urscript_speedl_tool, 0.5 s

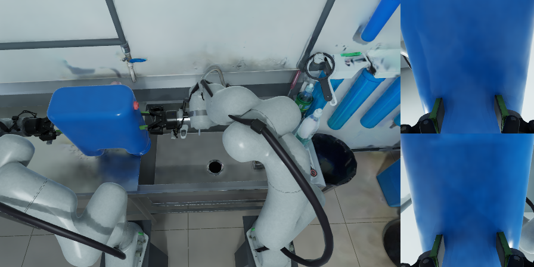R -282 893 623, -100 3 -4, 4 3 -100, 66. L -613 889 606, 100 -2 5, -5 -5 100, 67. Camera 1149, -2 85 53, 100 2 0

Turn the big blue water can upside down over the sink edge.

speedl(in_tool([0.039, 0.004, 0.011, 0.01, 0.03, 0.01]), a=5) # right
rq_move(64) # right
speedl(in_tool([0.041, -0.003, -0.029, -0.05, 0.04, 0.00]), a=5) # left
rq_move(63) # left
